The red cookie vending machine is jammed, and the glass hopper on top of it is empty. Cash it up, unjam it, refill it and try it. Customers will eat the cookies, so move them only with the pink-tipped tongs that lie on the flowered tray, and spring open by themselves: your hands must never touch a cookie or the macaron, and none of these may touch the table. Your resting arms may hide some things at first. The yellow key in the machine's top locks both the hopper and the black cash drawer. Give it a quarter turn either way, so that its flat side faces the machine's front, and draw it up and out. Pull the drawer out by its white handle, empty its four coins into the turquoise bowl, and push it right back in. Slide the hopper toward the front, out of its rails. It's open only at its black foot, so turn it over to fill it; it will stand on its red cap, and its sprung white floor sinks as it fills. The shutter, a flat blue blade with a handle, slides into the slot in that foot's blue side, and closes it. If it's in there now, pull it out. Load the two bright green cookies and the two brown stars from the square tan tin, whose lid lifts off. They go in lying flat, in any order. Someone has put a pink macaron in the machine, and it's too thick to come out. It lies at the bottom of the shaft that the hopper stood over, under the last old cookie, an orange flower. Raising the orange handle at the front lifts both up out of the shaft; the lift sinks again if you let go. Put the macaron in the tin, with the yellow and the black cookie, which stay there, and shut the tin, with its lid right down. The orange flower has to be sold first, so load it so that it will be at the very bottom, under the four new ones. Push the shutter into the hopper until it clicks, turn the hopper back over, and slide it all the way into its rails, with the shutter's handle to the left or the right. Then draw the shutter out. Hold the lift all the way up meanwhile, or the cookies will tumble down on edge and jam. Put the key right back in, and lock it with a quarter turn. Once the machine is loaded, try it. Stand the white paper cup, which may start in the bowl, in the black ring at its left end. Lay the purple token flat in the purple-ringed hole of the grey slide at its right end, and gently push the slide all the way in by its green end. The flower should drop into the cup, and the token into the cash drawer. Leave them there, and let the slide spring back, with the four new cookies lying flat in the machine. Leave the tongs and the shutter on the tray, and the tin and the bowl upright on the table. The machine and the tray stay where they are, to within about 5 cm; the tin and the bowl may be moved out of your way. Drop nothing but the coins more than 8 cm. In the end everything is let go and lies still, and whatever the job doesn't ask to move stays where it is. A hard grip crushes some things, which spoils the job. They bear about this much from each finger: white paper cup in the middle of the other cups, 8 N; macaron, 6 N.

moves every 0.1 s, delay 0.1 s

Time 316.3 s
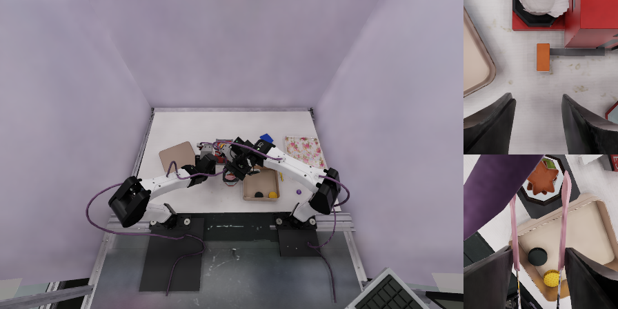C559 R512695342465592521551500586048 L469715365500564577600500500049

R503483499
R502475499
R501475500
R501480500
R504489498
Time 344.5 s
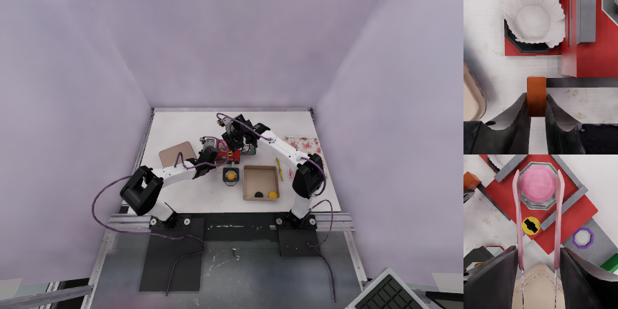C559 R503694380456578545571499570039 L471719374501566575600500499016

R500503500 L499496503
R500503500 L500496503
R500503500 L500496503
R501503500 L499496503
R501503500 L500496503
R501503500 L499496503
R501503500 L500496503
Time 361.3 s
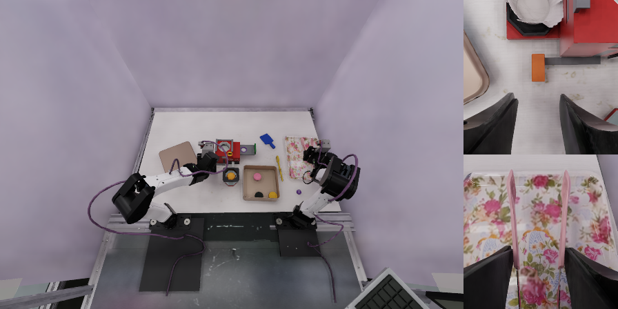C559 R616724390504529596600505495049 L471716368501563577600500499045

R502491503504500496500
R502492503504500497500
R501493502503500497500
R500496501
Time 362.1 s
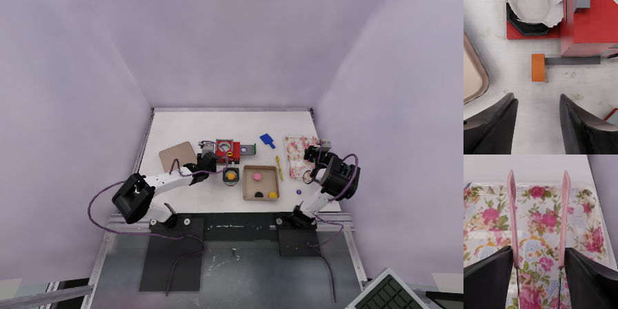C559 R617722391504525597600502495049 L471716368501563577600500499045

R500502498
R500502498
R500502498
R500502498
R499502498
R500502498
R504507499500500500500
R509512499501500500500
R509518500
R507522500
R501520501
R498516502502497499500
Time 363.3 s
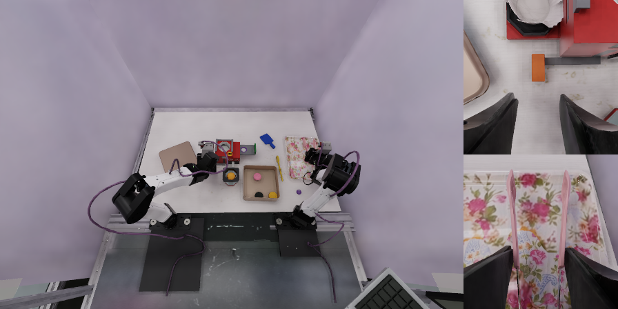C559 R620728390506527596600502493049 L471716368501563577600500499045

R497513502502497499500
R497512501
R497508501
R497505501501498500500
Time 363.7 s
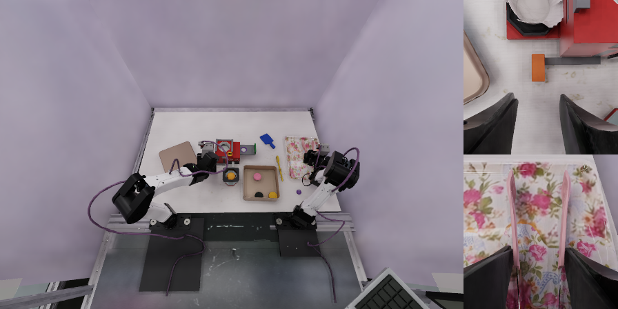C559 R620732390506527596600502493049 L471716368501563577600500499045

R497502501501498500508
R497501501501498501508
R497502501501498501506
R497502501
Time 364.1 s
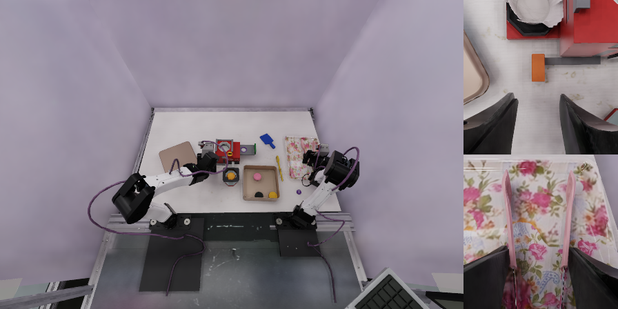C559 R620732390506526596600502493056 L471716368501563577600500499045

R497502501
R498502500
R499501500500499500509
R499501500500500500509
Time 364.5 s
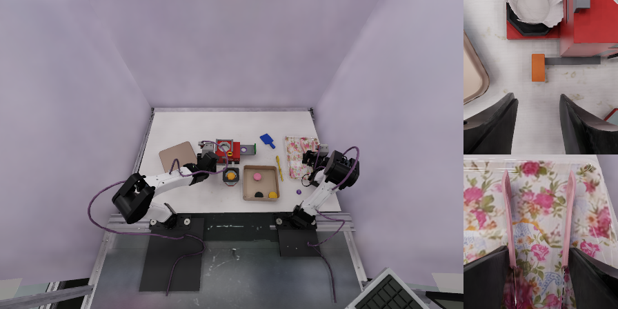C559 R619733391504525597600502495058 L471716368501563577600500499045

R500501500500500500506
hold
R500502499
R500502499
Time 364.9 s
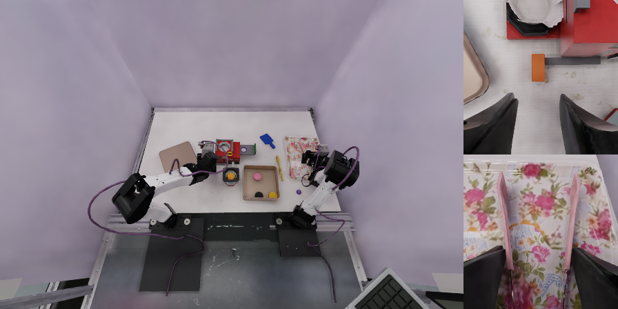C559 R619732391504525597600501495064 L471716368501563577600500499045

R500502499499500501509
R500502499499500501509
R500502499499500501507
hold
R500502499
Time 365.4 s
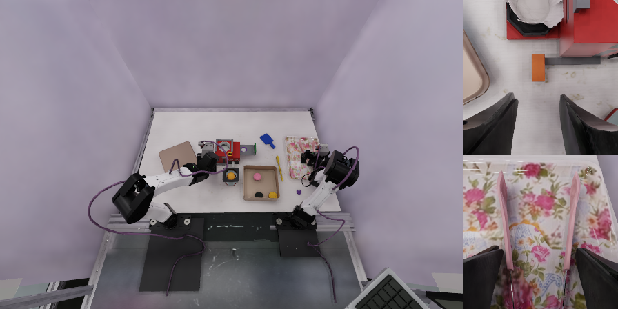C559 R619732391504525597600502495072 L471716368501563577600500499045

R500502499
R500502499499500501509
R500502500499500500509
R500501500499500500507
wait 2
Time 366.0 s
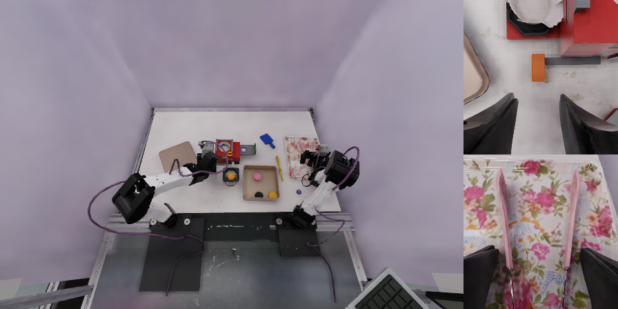C559 R619733390504526596600502495081 L471716368501563577600500499045

R500498501
R500489501
R500480501
R500469500
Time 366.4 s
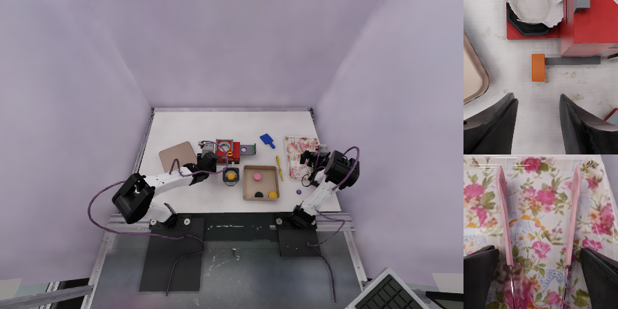C559 R618733390504527596600503495081 L471716368501563577600500499045

R500459500501501499500
R501460501
R501467501
R503479502
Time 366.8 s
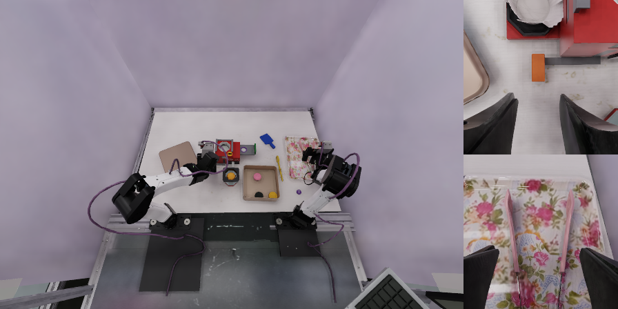C559 R619721390504525597600502495081 L471716368501563577600500499045

R502487502
R502491502
R503491502
R504489503503501498500
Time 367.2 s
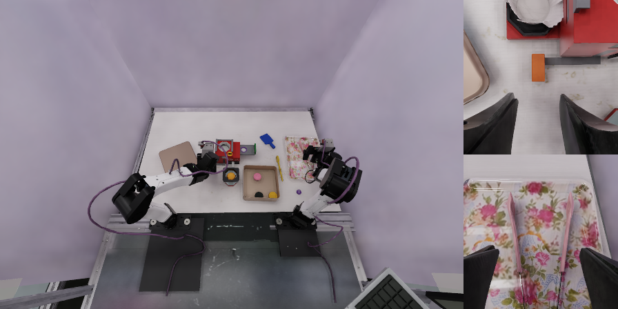C559 R618721389503529596600504495081 L471716368501563577600500499045

R505486504504501497500
R504485505504501497500
R504486505504501497500
R504486505504501497500
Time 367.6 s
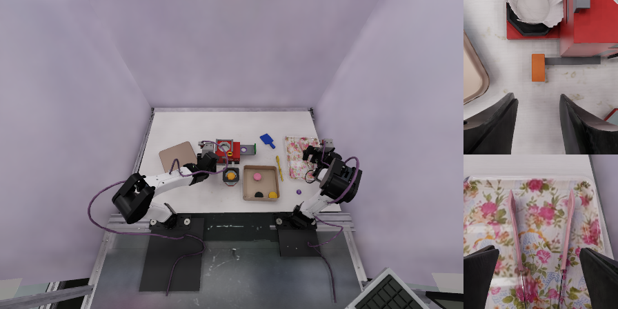C559 R618721389503528596600504495081 L471716368501563577600500499045

R505489504503501498500
R504492503
R502496502
hold
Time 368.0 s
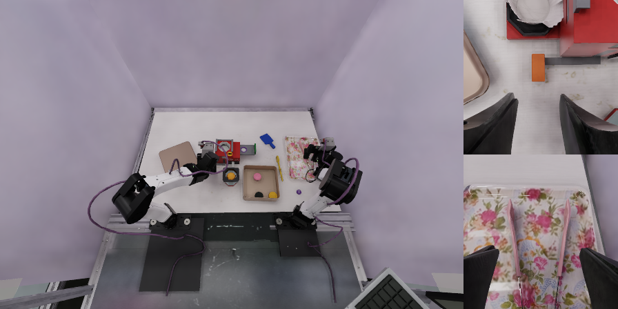C559 R619718391504526596600502495081 L471716368501563577600500499045

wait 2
R495501501499499500500
R489502503497497500500
R475504508495493500493
R461506512492489499493
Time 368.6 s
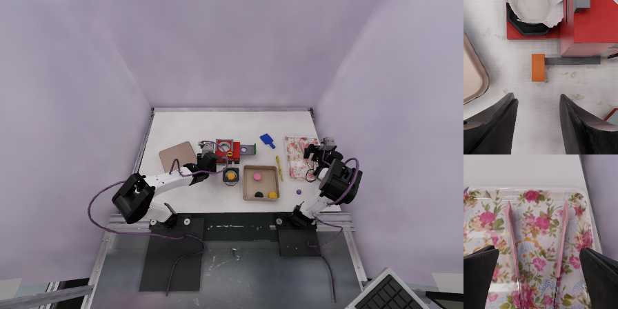C559 R618717391504526596600502495080 L471716368501563577600500499045

R459508512491489500495
R457511510490488500492
R458512509489489500492
R454513511488488499494
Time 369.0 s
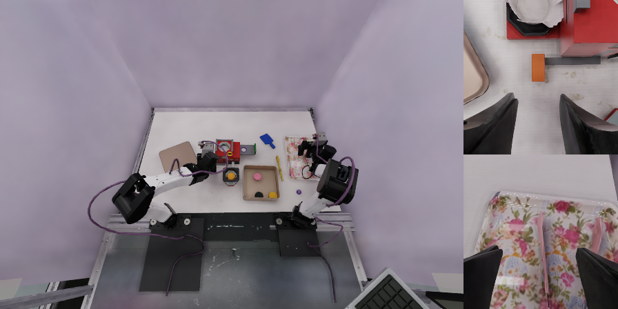C559 R606717397493530595600501507068 L471716368501563577600500499045

R462512508490490499500
R462511507490489499492
R463513507489489499492
R456512510488487499494
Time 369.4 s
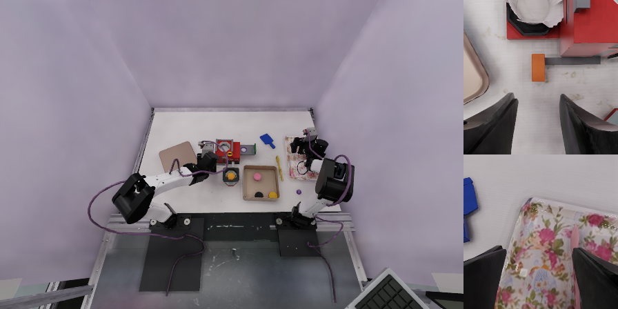C559 R595716401484535592598500518061 L471716368501563577600500499045

R461514507489489499500
R461519506488489499493
R460525505486489499493
R457525507486487499495
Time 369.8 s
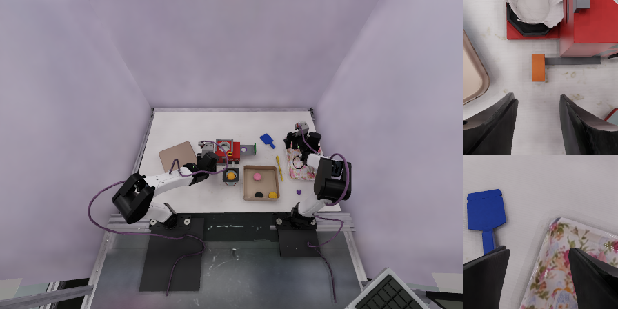C559 R584713407474538589596499528054 L471716368501563577600500499045

R456522508487487499494
R462521505487488499495
R468522502488490499500
R475522499489492499500
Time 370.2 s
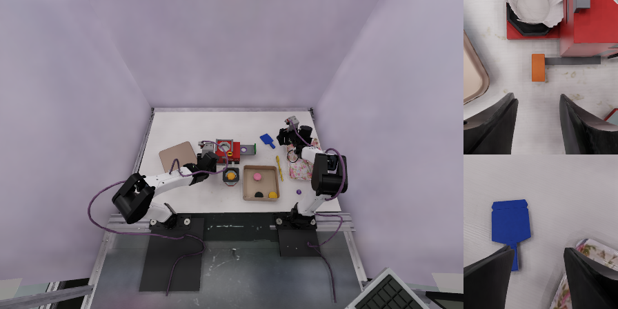C559 R573713412465542584592499539049 L471716368501563577600500499045

R478523496490493499500
R480522496490494499500
R481521497491494499500
R483519498492494499500
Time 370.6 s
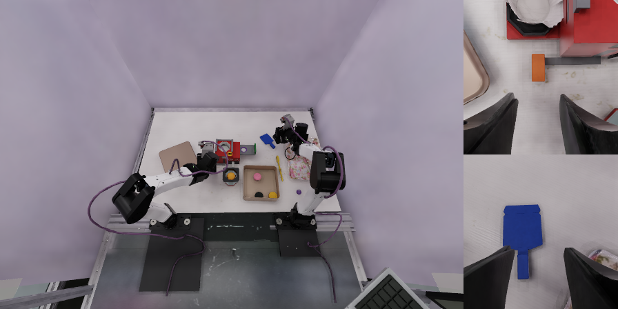C559 R568713413462545581590500543049 L471716368501563577600500499045

R484520497492495499500
R488520496492496499500
R487520496493495499500
R487519497493495499500
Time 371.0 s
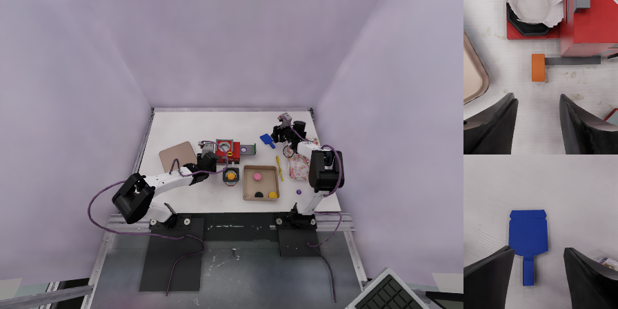C559 R566713414460545580589500545049 L471716368501563577600500499045

R488519497493496499500
R488519496493496499500
R490519494493496499500
R492520493493497499500
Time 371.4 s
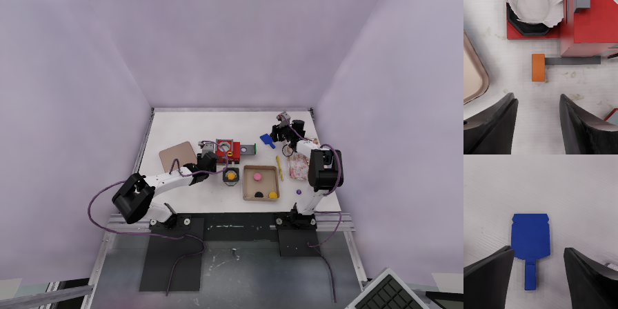C559 R564713415459546579589500546049 L471716368501563577600500499045

R493520493493497499500
R493520494494497499500
R494518494494497500500
R496511496496498500500
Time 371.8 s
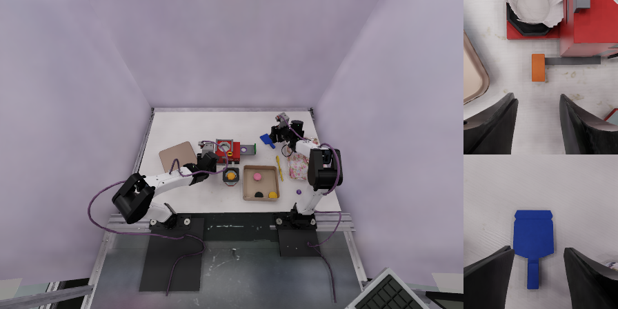C559 R563717414458549576588501547049 L471716368501563577600500499045

R498504497
R498498499
R498497500
R498496501
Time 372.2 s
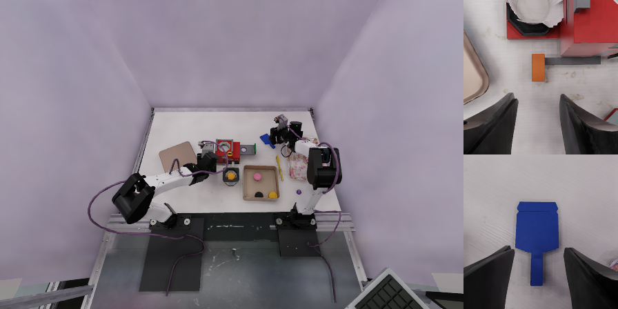C559 R563718413458551575588502548049 L471716368501563577600500499045

R498497501
R499497501
R499497501
R500498500
R500498501
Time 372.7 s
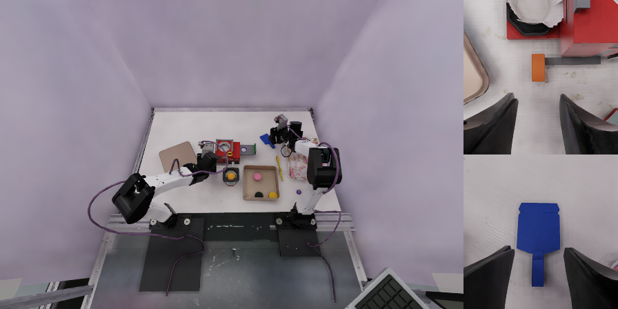C559 R563718413457551575588503548049 L471716368501563577600500499045

R500498501
R500498501
R501501501502500500500
R502505501503500500500
R504517497503500500500
R506530493
R506541489
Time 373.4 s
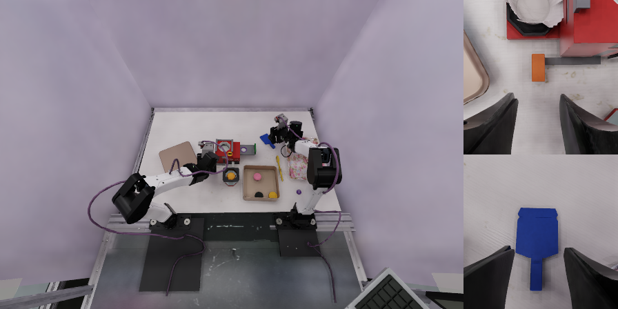C559 R562718414457548576587501549049 L471716368501563577600500499045

R507544489
R507538493
R507532496
R506525497500501500500
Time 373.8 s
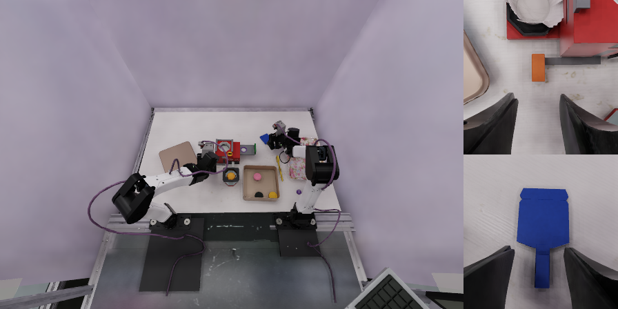C559 R562729411456549575587502550049 L471716368501563577600500499045

R506522496
R506517495
R506514494
R506514493498501499484
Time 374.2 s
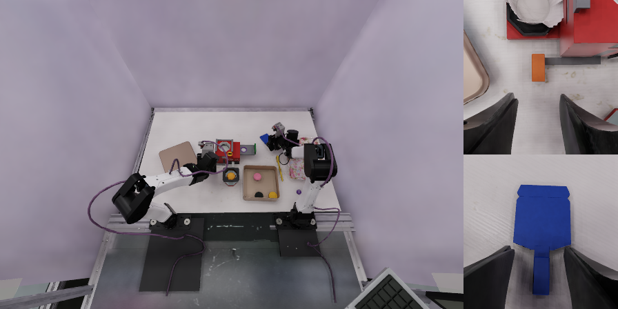C559 R562732412456548575587501550049 L471716368501563577600500499045

R506513492497501499484
R507514492497501499488
R507514492497502500500
R506513493497501500500
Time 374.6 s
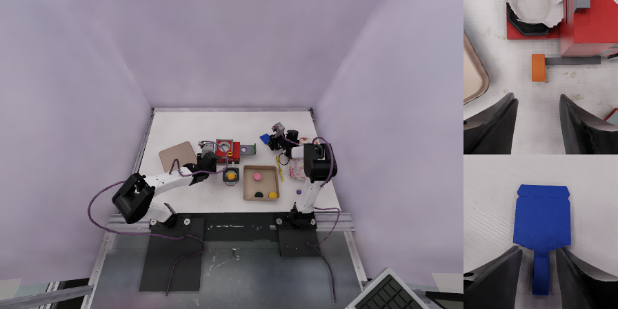C559 R562733411456549575587501550034 L471716368501563577600500499045

R505509495
R504503499500501500489
R502500500500501500489
R500500500500500500491
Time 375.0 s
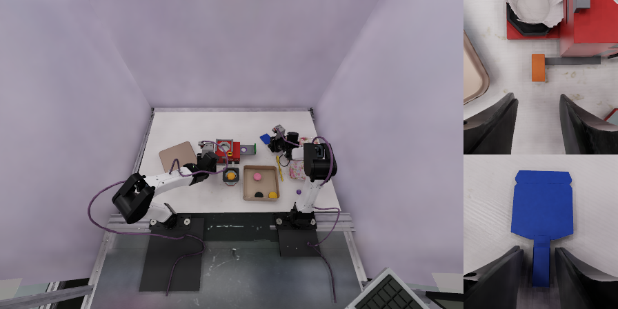C559 R564735410456550575587502549024 L471716368501563577600500499045

hold
hold
hold
R500499500500500500489
R500499500500500500489
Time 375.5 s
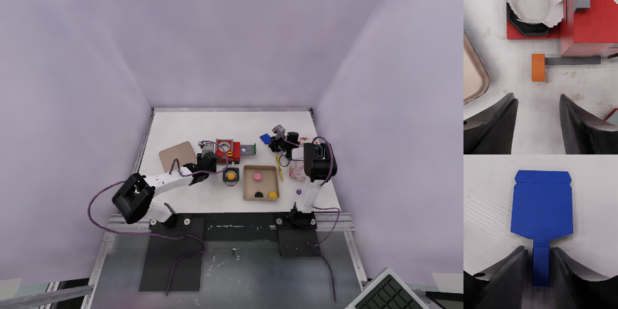C559 R564735410456550575587502549020 L471716368501563577600500499045

R500499500500500500491
hold
hold
hold
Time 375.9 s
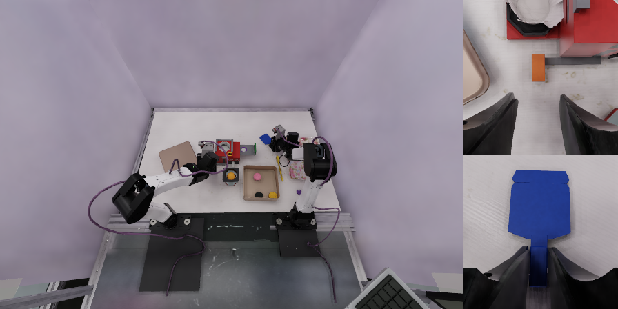C559 R564735410456550575587502549016 L471716368501563577600500499045

R500499500500500500484
hold
hold
hold
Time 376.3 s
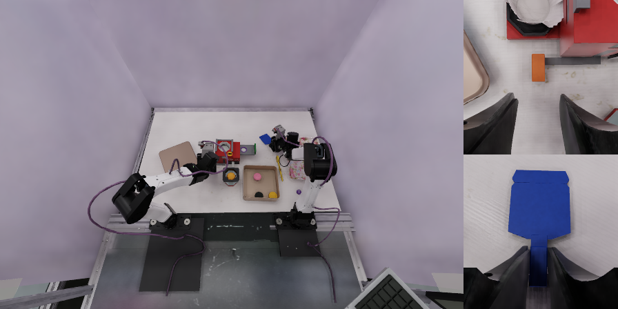C559 R564735410456550575587502549016 L471716368501563577600500499045

hold
R500493499
R500487499
R500477498
R500468498499500500490
R500463501
R500459505
R500465508503500500490
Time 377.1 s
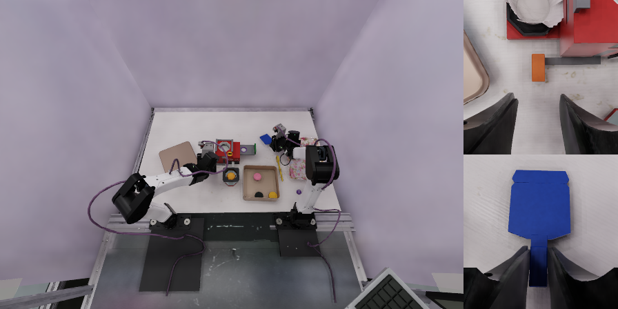C559 R563729408456553573587504549016 L471716368501563577600500499045

R500473506503500500490
R500481505503500500490
R500483506503500500490
R500482507504500500490
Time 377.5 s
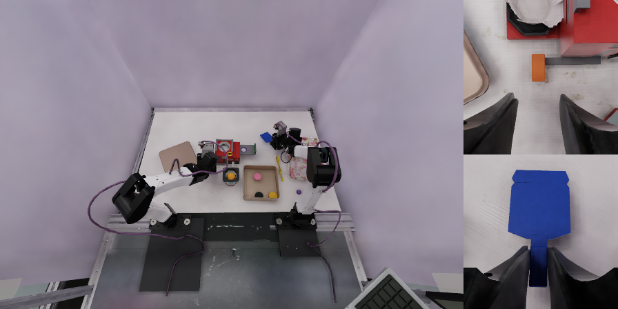C559 R563727408456554572587504549016 L471716368501563577600500499045

R500481508505500500490
R500480509505500500490
R500480509506500500490
R500481508505500500490
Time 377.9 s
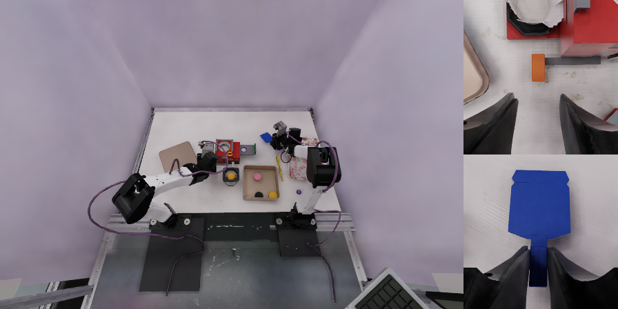C559 R563726409456553573587504549016 L471716368501563577600500499045

R500486506504500500490
R500492504
hold
R500503499
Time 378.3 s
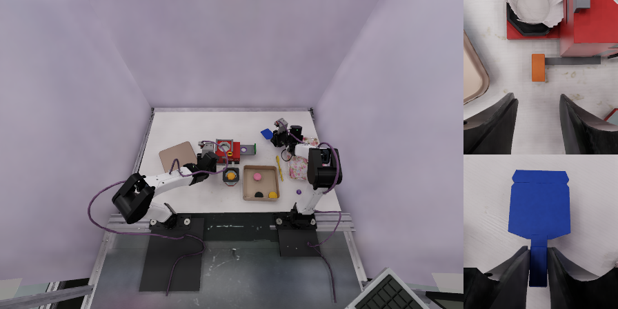C559 R563722411456550575587502549016 L471716368501563577600500499045

R500503499
R500503499
R500503499
R500503499
R500503499
R500503499
R500503499
R500503499
R500503499 L501499499500503500500
R500503499 L502499498501505499500
R500503499 L505497496502513498505
R500503499 L508497493503520497505
R500503499 L511495492504526496508
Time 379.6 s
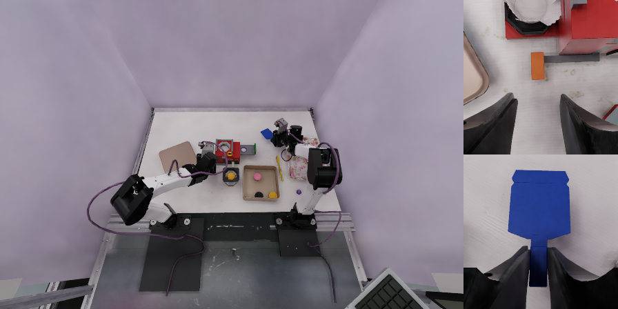C559 R563722411456550575587502549016 L471716366507563578600499492049

R500503499 L513493493505529495505
R497495493500497500490 L516493493505532494508
R495486486500494500490 L518493492505533494505
R491478477500490501490 L519493491505534494507
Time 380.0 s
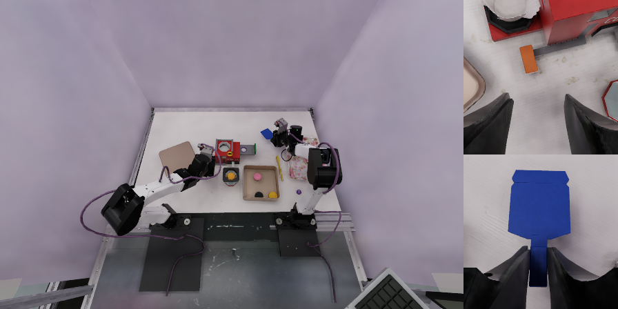C559 R563722410455550574586502550016 L472714363527560575595496469057

R489468470501486501490 L520492490506535494500
R487464464501483501490 L520492490506534493507
R485468458500480501490 L520492489506532493505
R485478458498481501490 L519492490505528494500
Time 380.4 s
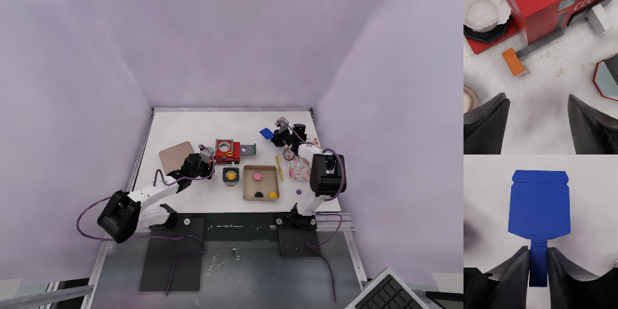C559 R561711404446548570579501561016 L474713361548556567584493446064

R483485454497479501490 L519492489506529494505
R482489450497478501490 L518491488506530494500
R485494456498481501490 L515493489505525494500
R484497452498480502490 L515493488505526494500
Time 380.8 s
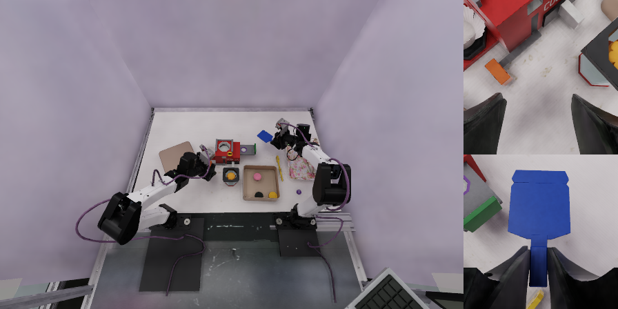C559 R557705394435547559567501574016 L476712359563552557570492429069

R483499449498478502490 L516493486505528494500
R485502455497481502490 L513495488504525494500
R484501452498479503490 L514495487504526494508
R483501449498478503490 L515495486504528494508
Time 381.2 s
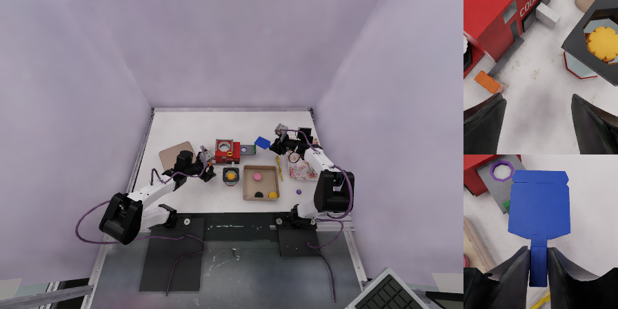C559 R553704384426547548554500584016 L478711356575548546556493417071

R485503453497481503490 L514493488504525494506
R483502449498479503490 L514491488504527494505
R482503446498477503490 L514488488505529493505
R484503453498480503490 L513488489504525494500
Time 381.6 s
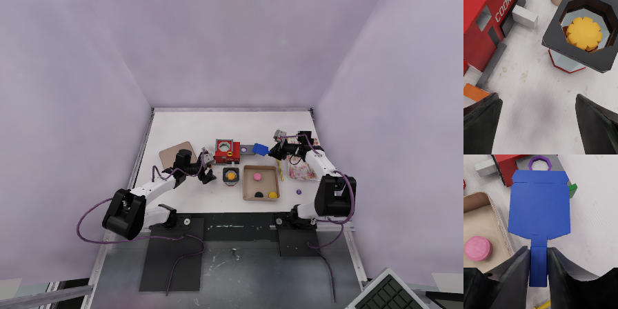C559 R550704374419546535539499592016 L479711353584545532538495408080

R483509451498479504490 L512490487503525493500
R482514450499478504490 L512491484502526493500
R484513456498481504490 L510492487501522494500
R483515458498483504490 L508492488500519494506
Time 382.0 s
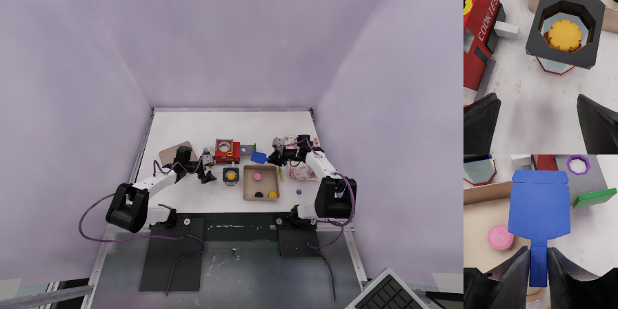C559 R548707364414546522523498597016 L481710352589542517520498402080

R484516463498485504490 L507493487500516494506
R484519464496486505490 L507493488499514495500
R486517468496487505490 L506493490499512495500
R487514472496489505490 L506493492498511495500
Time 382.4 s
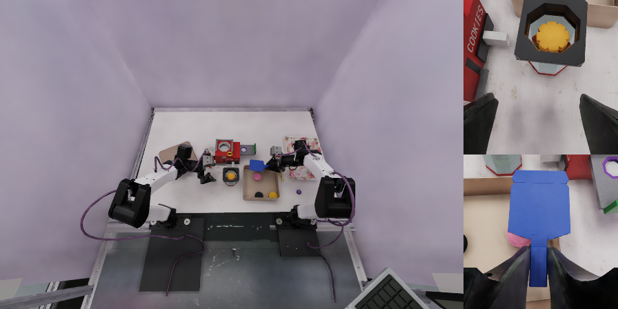C559 R545711359412546513513495599016 L482709350591540509510500401086

R488511476495491504490 L505493492498509495500
R489509476494493504490 L505494493497508495500
R490508478493494504490 L504494493497507495500
R490510477491495504490 L505494494497507495500
